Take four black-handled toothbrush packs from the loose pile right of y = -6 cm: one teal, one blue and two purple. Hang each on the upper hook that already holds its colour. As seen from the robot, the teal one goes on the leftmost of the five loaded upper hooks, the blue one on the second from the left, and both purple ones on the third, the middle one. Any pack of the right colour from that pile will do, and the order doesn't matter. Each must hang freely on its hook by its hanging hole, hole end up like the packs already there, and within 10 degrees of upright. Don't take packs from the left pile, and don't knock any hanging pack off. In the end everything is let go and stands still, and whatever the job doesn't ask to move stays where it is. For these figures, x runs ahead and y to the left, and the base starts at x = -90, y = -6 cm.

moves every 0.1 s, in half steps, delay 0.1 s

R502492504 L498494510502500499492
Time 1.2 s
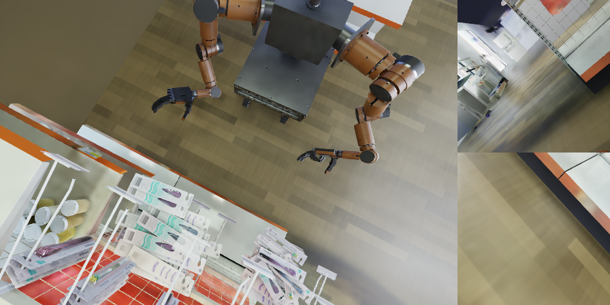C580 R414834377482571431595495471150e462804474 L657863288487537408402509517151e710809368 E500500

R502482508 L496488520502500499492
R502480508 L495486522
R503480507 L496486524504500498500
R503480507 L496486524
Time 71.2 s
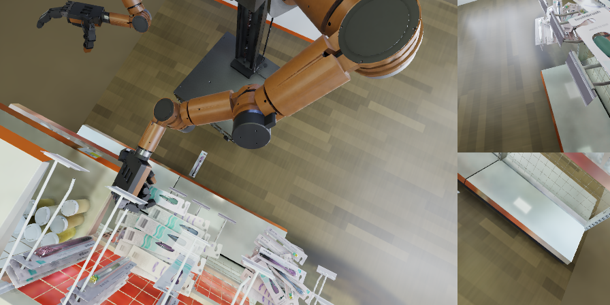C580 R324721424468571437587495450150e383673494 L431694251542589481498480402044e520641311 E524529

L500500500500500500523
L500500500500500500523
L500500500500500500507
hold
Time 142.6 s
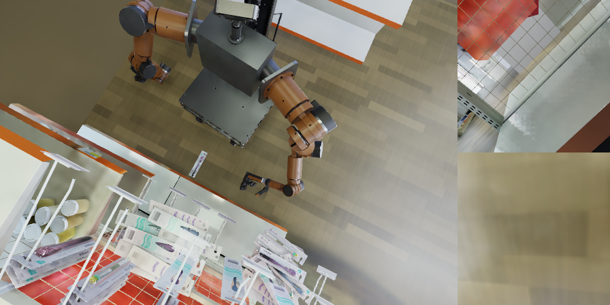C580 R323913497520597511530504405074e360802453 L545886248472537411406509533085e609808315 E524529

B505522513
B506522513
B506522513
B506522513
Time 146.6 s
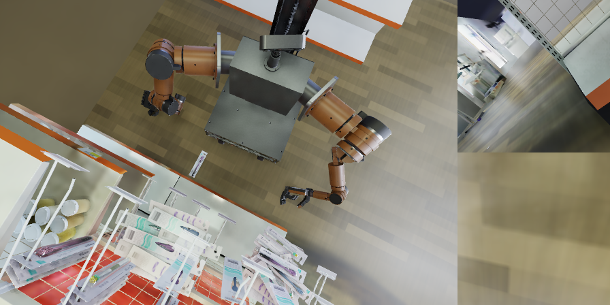C580 R350913425518597515549504413074e395802389 L618886226491537408401509513085e667808304 E524529

B506522514
B506522513
B505522513
B505521513
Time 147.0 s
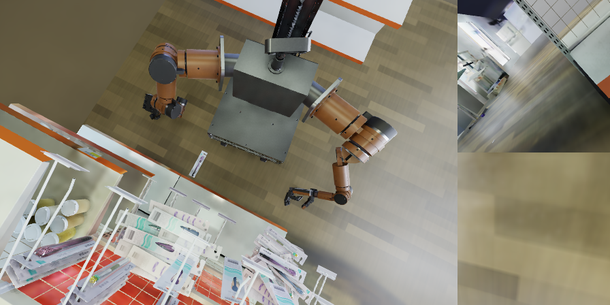C580 R353913418517597515550504414074e399802383 L626886224493537407401509511085e673808304 E524529

B505521513
B506521513
B506521513
B506521513
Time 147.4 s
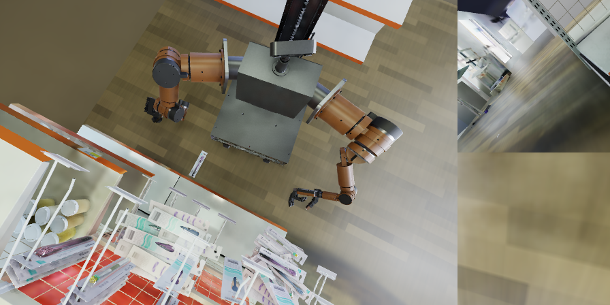C580 R357913411517597516552504415074e404802377 L634886223495537407401509509085e679808304 E524529

B506521513
B506521513
B506521513
B506521513
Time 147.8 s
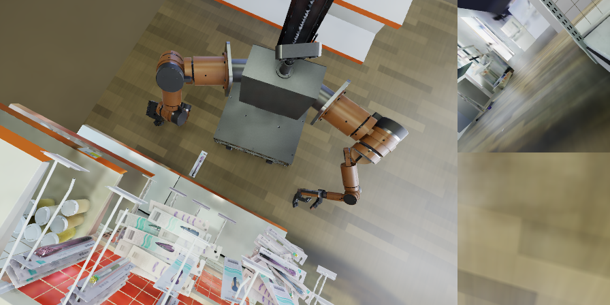C580 R361913404517597516554504416074e408802371 L641886222497537407401509507085e685808304 E524529

B506521514
B506521514
B506521513
B505521513
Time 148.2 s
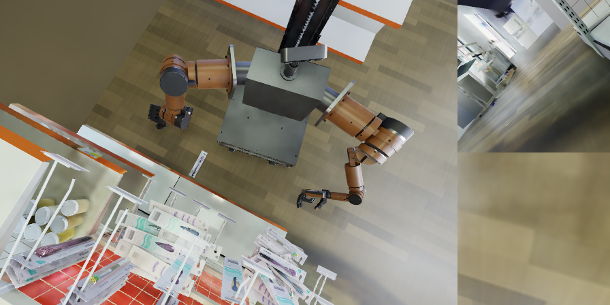C580 R365913397516597516556504417074e413802366 L649886221499537407401509505085e691808303 E524529

B505521513
B505521513
B506521513
B506521513
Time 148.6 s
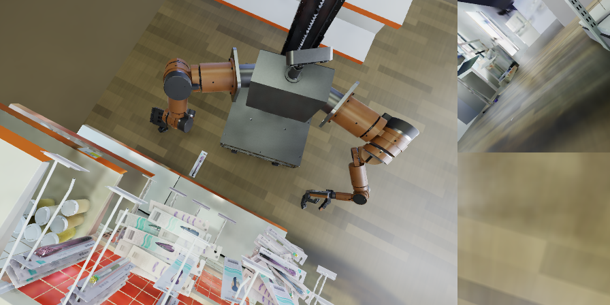C580 R369913391516597517557504418074e417802360 L656886221501537407400509503085e696808304 E524529

B506521513
B506521513
B506521514
B506521513
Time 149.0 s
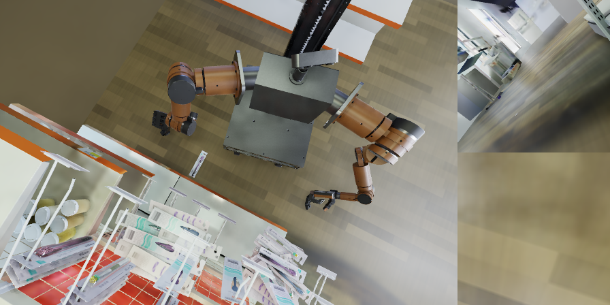C580 R373913384516597517559504419074e422802355 L664886220503537407400509501085e702808304 E524529

B506521513
B506521513
B506521513
B506521513
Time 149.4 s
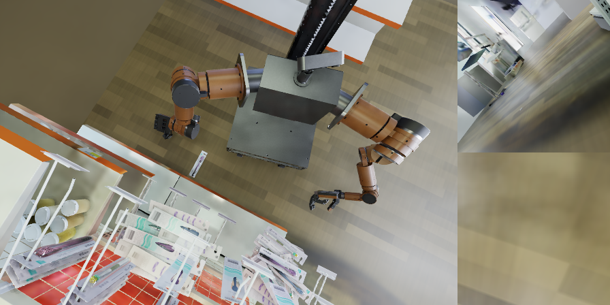C580 R377913378515597517561504421074e427802349 L672886220505537407400509499085e708808304 E524529

B506521513
B506521513
B506521514
B506521514
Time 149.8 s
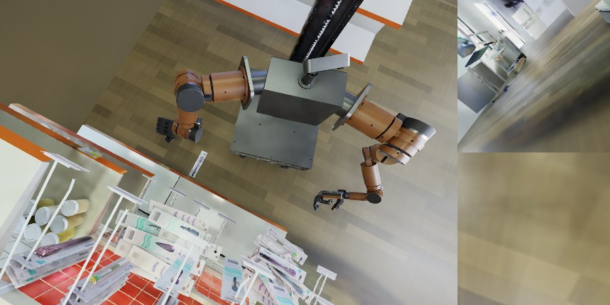C580 R382913371515597518562504422074e432802344 L679886219506537407400509497085e714808305 E524529

B506521514
B506521513
B506521513
B506521513
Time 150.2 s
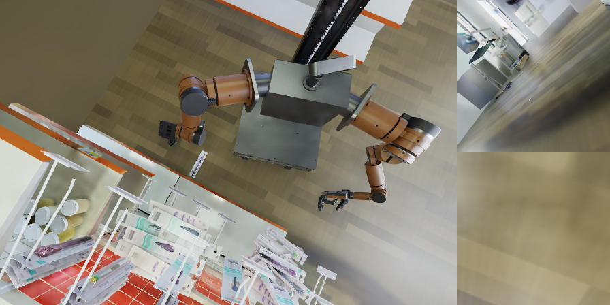C580 R386913365515597518564504423074e437802338 L687886219508537407401509495085e720808305 E524529

B505521513
B505521513
B505521513
B505521513
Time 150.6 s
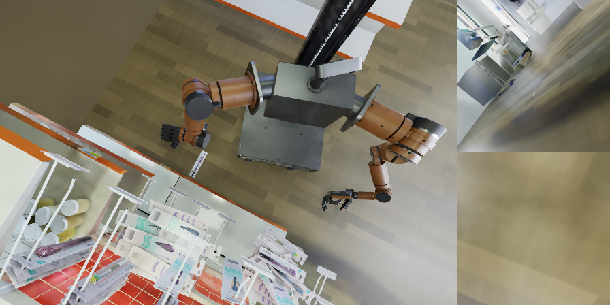C580 R391913359514597518565504425074e443802333 L695886219510537408401509493085e726808306 E524529

B505521513
B505521513
B504521513
B504521513
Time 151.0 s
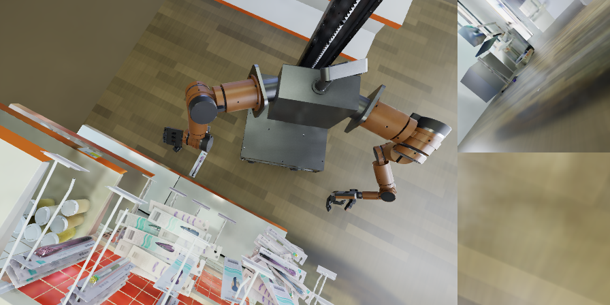C580 R396913352514597518567505426074e448802328 L702886219512537408401509491085e732808306 E524529

B504521514
B503522514
B503522513
B503522513
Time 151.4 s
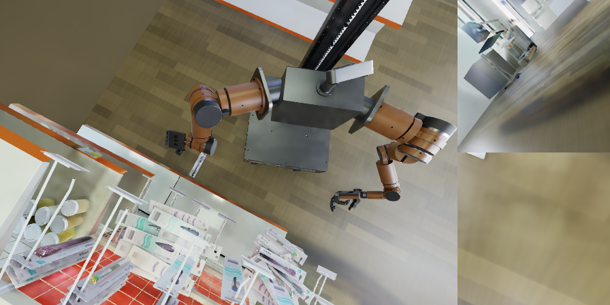C580 R400913346513597519569505427074e453802323 L710886219514537408401509488085e737808307 E524529

B503522513
B503522513
B502522513
B502522513
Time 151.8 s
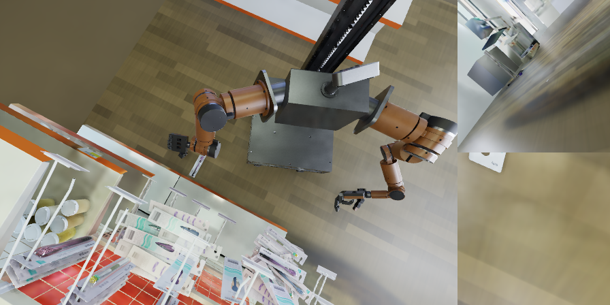C580 R406913340513597519570504429074e459802318 L717886219516537409401509486085e743808308 E524529

B502522513
B502522513
B503521513
B503521513
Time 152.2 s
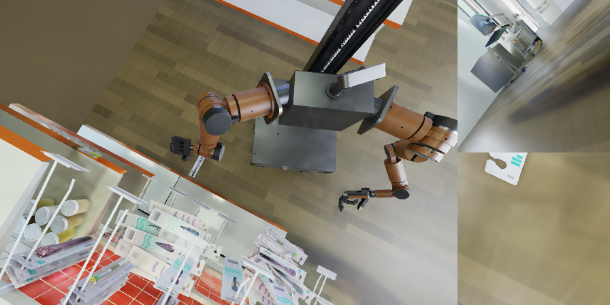C580 R411913334513597519571505430074e464802313 L725886220518537409402509484085e749808309 E524529

B503521514
B503522514
B502522513
B502522513
